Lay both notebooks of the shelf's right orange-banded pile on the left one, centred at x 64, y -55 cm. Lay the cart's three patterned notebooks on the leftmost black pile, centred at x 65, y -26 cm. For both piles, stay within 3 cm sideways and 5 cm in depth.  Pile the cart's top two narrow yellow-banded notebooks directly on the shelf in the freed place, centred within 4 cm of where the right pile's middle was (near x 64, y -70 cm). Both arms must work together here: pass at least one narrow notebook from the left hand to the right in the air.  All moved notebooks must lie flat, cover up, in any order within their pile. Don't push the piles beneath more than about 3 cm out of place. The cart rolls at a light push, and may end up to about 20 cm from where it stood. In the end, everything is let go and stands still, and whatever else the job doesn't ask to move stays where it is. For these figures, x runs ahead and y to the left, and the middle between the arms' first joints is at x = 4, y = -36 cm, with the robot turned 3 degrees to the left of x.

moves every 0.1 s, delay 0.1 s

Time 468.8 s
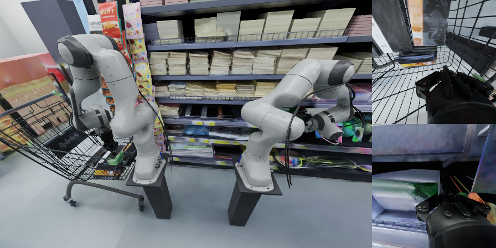C536 R726654486506508600600501494000e652552406 L367676407519592465593472476001e407515402

R485494497
R489496499
R493497501
R496499502
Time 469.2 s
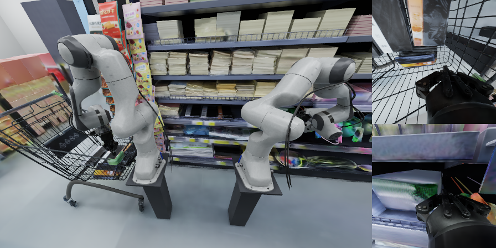C536 R722653485505507600600501495000e651550405 L367676407519592465593472476001e407515402

R498500502
R499500503
R500501502
R500501502
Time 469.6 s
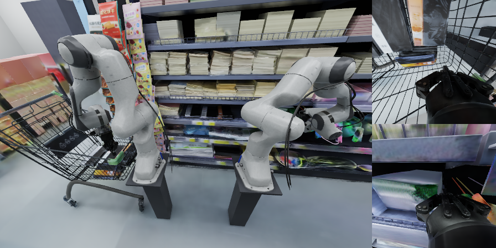C536 R722653485504507600600500496000e651550405 L367676407519592465593472476001e407515402

R501501502
R501501502
R501501502
R501501502
R501501502
R501501502
R504501499
R506500495
R505500485
R503500474
R497498463500503500499
R492496454500506501499
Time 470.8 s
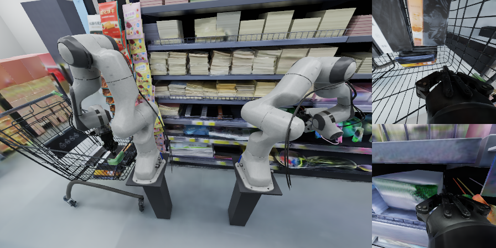C536 R720652482503507600600500497000e650548404 L367676407519592465593472476001e407515402

R479493460499508500499
R467488470499509500499
R458485480498510500499
R467486487498510500499
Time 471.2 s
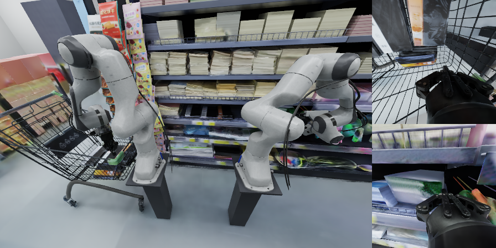C536 R711652476505507600600501495000e648544402 L367676407519592465593472476001e407515402

R471486489498512499499
R473488489497513499499
R471491489496514499499
R480494489496513500499
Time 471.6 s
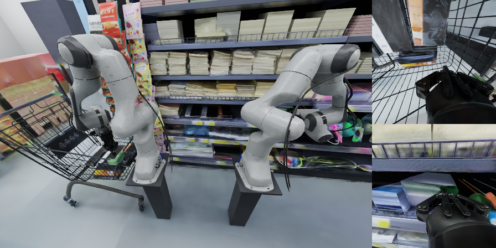C536 R698648478509505599600501491000e641536402 L367676407519592465593472476001e407515402

R479494489496513500499
R478494489496514500499
R474494490496514499499
R482496489495513499499
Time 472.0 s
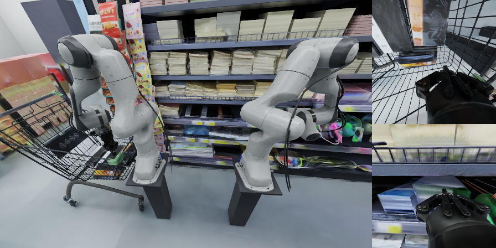C536 R685645480515505599599501485000e635530401 L367676407519592465593472476001e407515402

R480496490495512499499
R479497490496512500499
R474497491496512500499
R470499493496512500499
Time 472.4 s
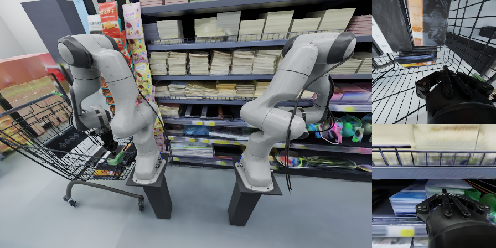C536 R673644481520506598598501480000e629526401 L367676407519592465593472476001e407515402

R468500494497511499499
R478500493497510499499
R479499496498509499499
R480498499500510499499
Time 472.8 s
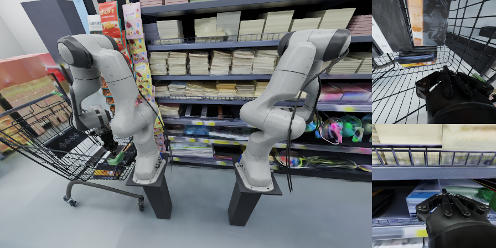C536 R660644484523506597597501477000e624523402 L367676407519592465593472476001e407515402

R487498498500509499499
R498500504499508499499
R511501510499508499499
R520500516499508499499
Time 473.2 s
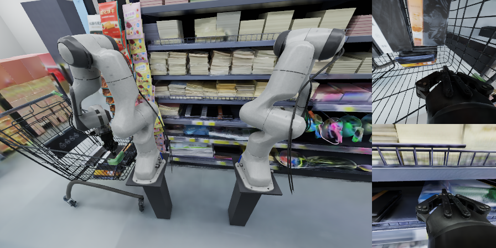C536 R653644487524505597597501476000e621523404 L367676407519592465593472476001e407515402

R523502520498507499499
R524505520498506500499
R525510518496506500499
R526513516496507501499
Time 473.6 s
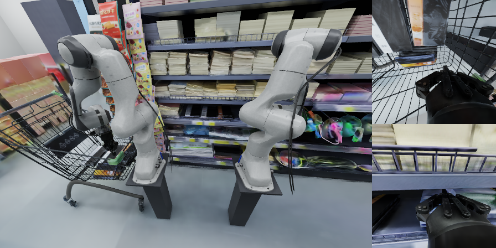C536 R654641494524503597597500476000e620523405 L367676407519592465593472476001e407515402

R526515516496507501499
R527515512496507502499e513509504
R529515509496506502499e514508502
R531514503496507502499
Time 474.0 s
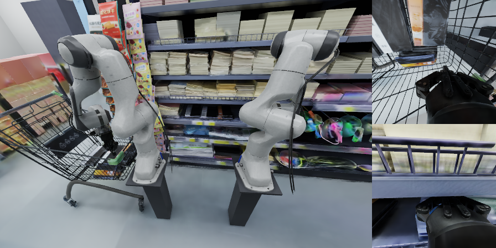C536 R655641499524503597597500476000e621524406 L367676407519592465593472476001e407515402

R534514497496507501499
R531514493496507501499
R529513490496506501499
R528513489496506501499
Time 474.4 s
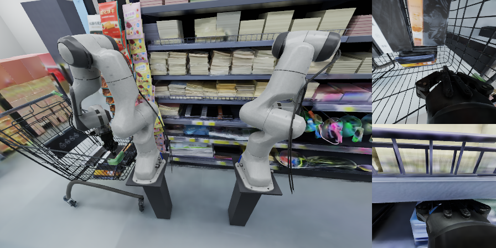C536 R658642499526503597597500474000e623525406 L367676407519592465593472476001e407515402

R527512487496505501499
R527512486496505501499e514503492
R527512485496505501499e515503491
R527512485496505501499
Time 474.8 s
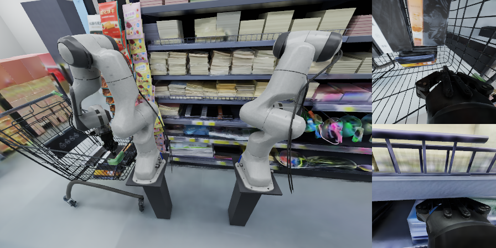C536 R660642498526503597597500474000e624525405 L367676407519592465593472476001e407515402

R526512485496505501499
R524512486496505501499
R523512486496504501499
R522512485496504501499
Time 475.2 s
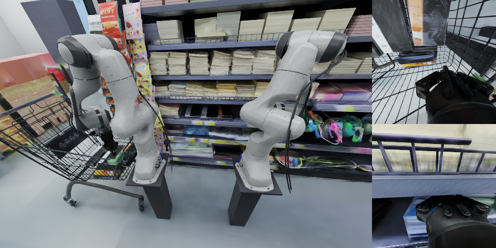C536 R662642496526503597597500474000e625525404 L367676407519592465593472476001e407515402

R523512484496504501499
R524512483496505501499
R525512482496505501499
R525512481496505502499
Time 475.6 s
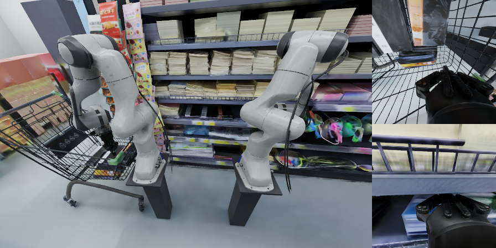C536 R663642495526503597597500474000e626525403 L367676407519592465593472476001e407515402

R524512481496505502499
R524511481496505502499
R524510481497505502499e511501490
R524510481497505502499e511501490
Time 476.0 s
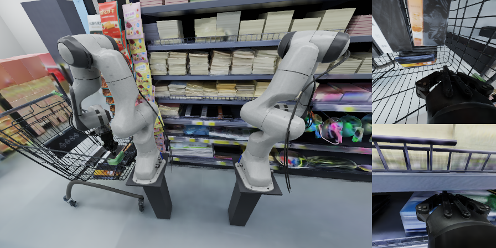C536 R665642493526503597597499474000e627525402 L367676407519592465593472476001e407515402

R525510480497505502499
R524510481497505502499
R522510482497505502499
R521510482497505502499
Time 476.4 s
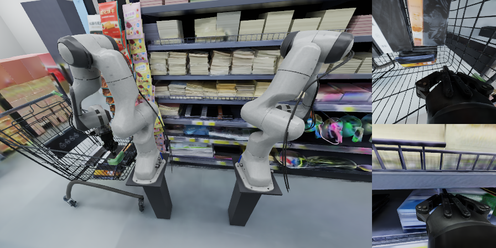C536 R667642490526503597597499474000e628525400 L367676407519592465593472476001e407515402

R522510482497505502499
R522510481497505502499
R523510479497505502499
R522510481497505502499
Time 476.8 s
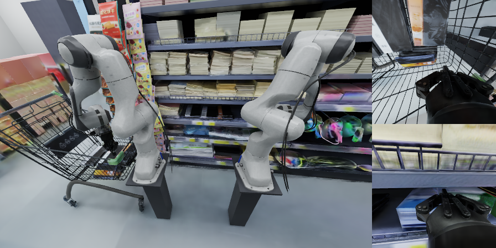C536 R668642489526503597597499475000e629525400 L367676407519592465593472476001e407515402

R521510482497505502499
R520509484497505503499
R519509486497505503499
R519508486497505503499
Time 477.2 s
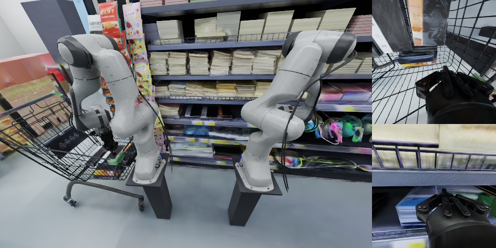C536 R668642488526504597597499474000e629525399 L367676407519592465593472476001e407515402

R519508486497505503499
R517508488498505503499
R512505492499504502499
R506503497
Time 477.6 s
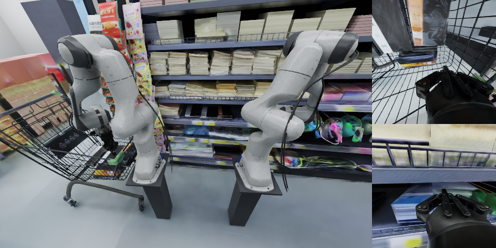C536 R673644485529506596596500471000e630525398 L367676407519592465593472476001e407515402

R502502500
R500502502
R500501502
R500501502
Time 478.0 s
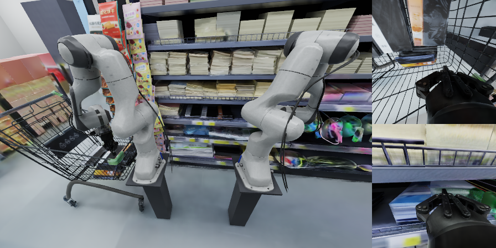C536 R673645484530506595595500470000e630525398 L367676407519592465593472476001e407515402

R499500503
R498499503
R498499503
R498499503
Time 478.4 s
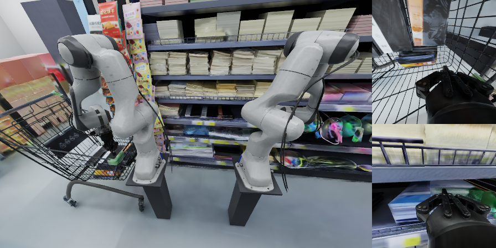C536 R673645485530506595595501469000e630525398 L367676407519592465593472476001e407515402

R499500502
hold
hold
hold
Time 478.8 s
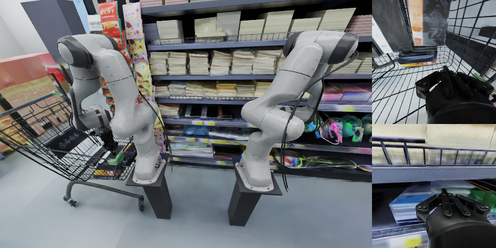C536 R673645485530506595595501470000e629525399 L367676407519592465593472476001e407515402

hold
R490500500495500501499
R478501499491500502499
R469499501492499502499
R464494501495499501499
R468493502
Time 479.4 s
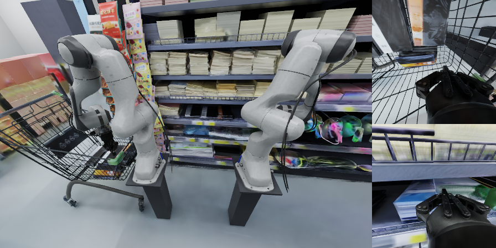C536 R667647487530513595595502470000e627524399 L367676407519592465593472476001e407515402

R473495503
R484497508
R492497513
R498497515
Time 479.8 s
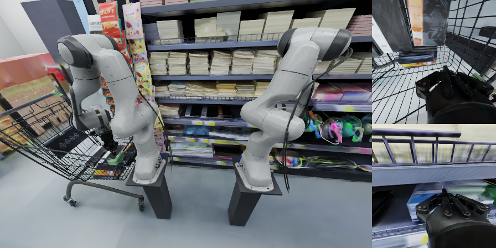C536 R660646490530513595595503470000e624522400 L367676407519592465593472476001e407515402

R502498518
R504499519
R505501519
R506503516
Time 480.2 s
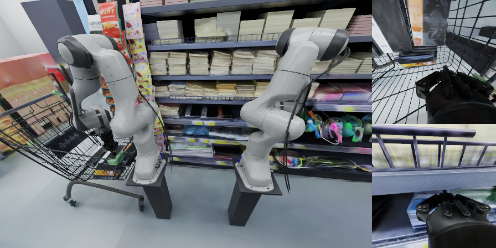C536 R661645495530513595595502470000e623523402 L367676407519592465593472476001e407515402

R508505513
R509506508e511506500
R509505504e511505498
R509504500
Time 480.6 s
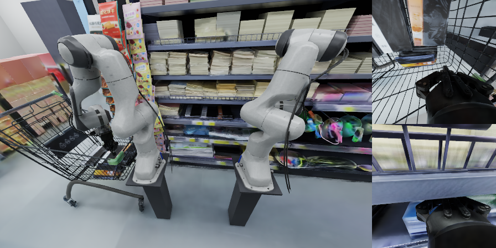C536 R663645498530514595595502470000e624524402 L367676407519592465593472476001e407515402

R510504495
R509503493
R507503492
R508502491
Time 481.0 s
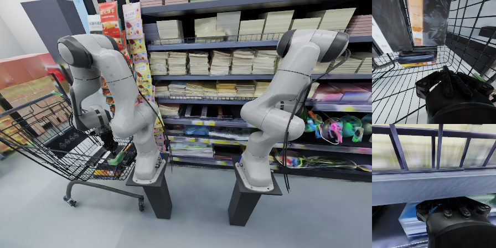C536 R664646498530514594595502469000e625524402 L367676407519592465593472476001e407515402

R510502490
R511502488
R513502486
R514502485
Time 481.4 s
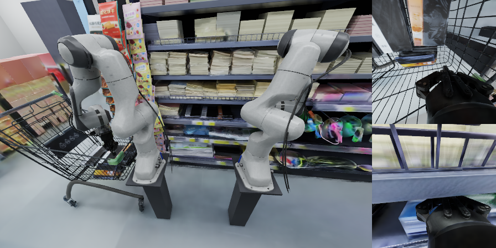C536 R664646497529514595595502470000e625524402 L367676407519592465593472476001e407515402

R516502483
R517502482
R517502481e510500488
R517502481e510500488
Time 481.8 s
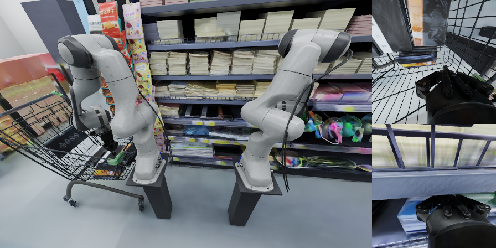C536 R665646496529514595596501471000e626524401 L367676407519592465593472476001e407515402

R517502481
R516502482
R514501483
R513501484
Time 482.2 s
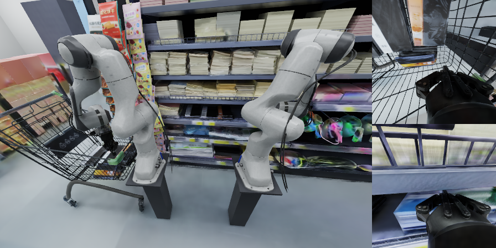C536 R668646493529514595596501470000e628524399 L367676407519592465593472476001e407515402

R513501483
R514500482
R515500481
R515500481
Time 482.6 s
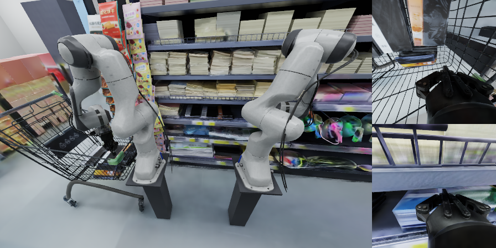C536 R669646492529514595596501471000e628524398 L367676407519592465593472476001e407515402

R515500481
R515499481
R515499481
R515498481
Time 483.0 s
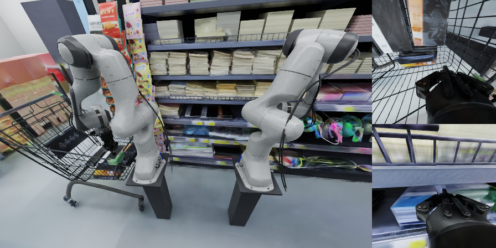C536 R670647490529515595596500471000e629524398 L367676407519592465593472476001e407515402

R515498481
R514497483
R512497485
R510497487
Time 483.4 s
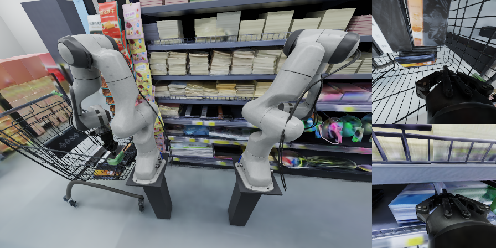C536 R672647488529515594596499471000e629524397 L367676407519592465593472476001e407515402

R509496488
R509496488
R509496488
R509496489
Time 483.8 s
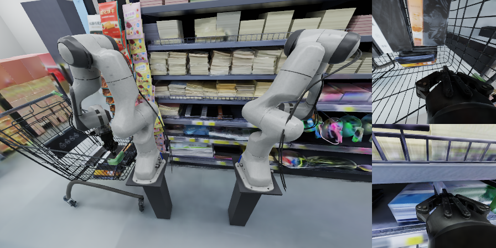C536 R672647487529515594596500471000e629524396 L367676407519592465593472476001e407515402

R506496492
R502495496
R499496500
R497496501
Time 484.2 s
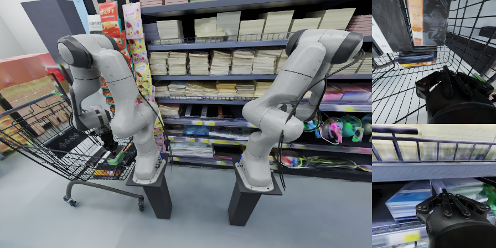C536 R675647485530515594595501469000e630524395 L367676407519592465593472476001e407515402

R497496502
R497497502
R497498502
R497499502
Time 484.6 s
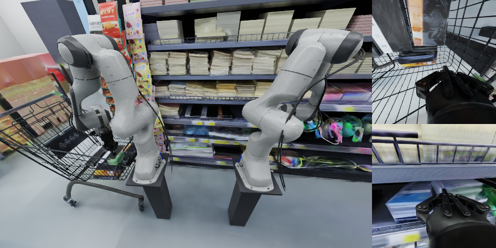C536 R675646485530514594595501469000e630524395 L367676407519592465593472476001e407515402

R497501502
R497501502
R497502502
R497502502
R493501501
R489500499
R488499491
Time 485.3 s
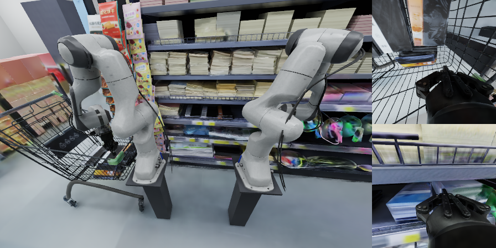C536 R674646485530514594595501470000e629523395 L367676407519592465593472476001e407515402

R490498482
R500497473
R510497466500498498499
R527499469500497499499
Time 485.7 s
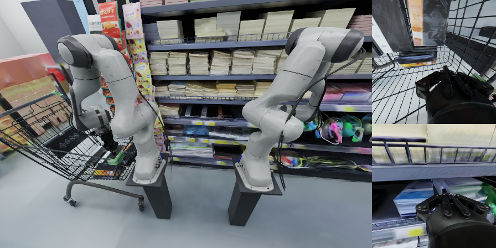C536 R672646479529514595596501471000e629522393 L367676407519592465593472476001e407515402

R539501475501496499499
R547504483501495499499
R538505493501495500499
R539511497501494500499
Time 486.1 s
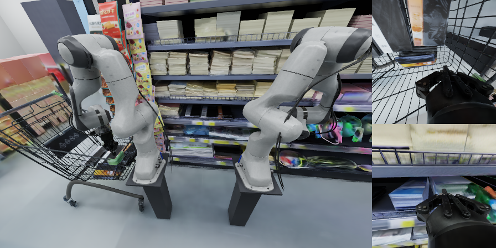C536 R682644471525513596597500475000e631523389 L367676407519592465593472476001e407515402

R541515499501493500499
R548517498501493500499
R541517499501495500499
R543518499501494500499
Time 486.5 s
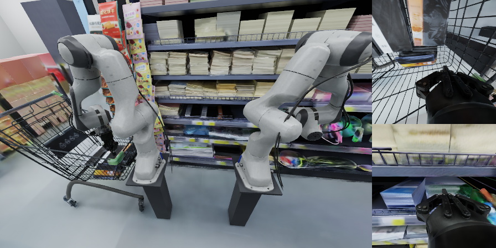C536 R693645470520512597598500480000e637526388 L367676407519592465593472476001e407515402

R544518500502493500499
R550518499502492500499
R542517499502493500499
R543518500502494500499
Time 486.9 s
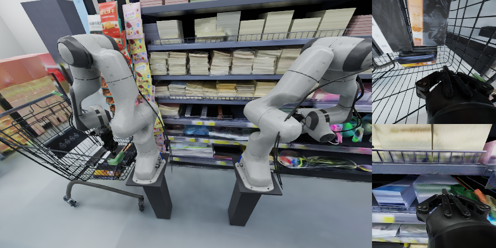C536 R704646469513511599599500487000e643532388 L367676407519592465593472476001e407515402

R545519501502493501499e530536508
R550519502502493501499e532540508
R540518502501494500499
R540519505501494500499
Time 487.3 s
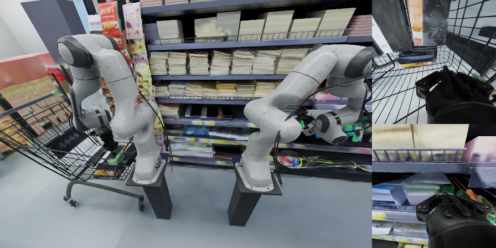C536 R717647468508509599600500492000e650539389 L367676407519592465593472476001e407515402

R542519508501494500499
R537517508501495500499
R537517513501496500499
R535518519501496500499
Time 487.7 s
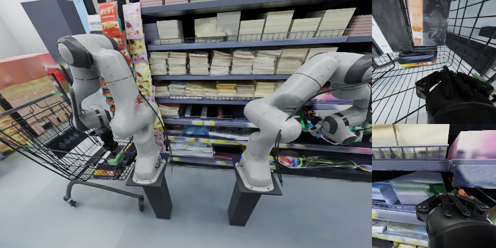C536 R727648470505508600600501495000e654546390 L367676407519592465593472476001e407515402

R528517525501497500499
R521517531
R513517532
R510517531
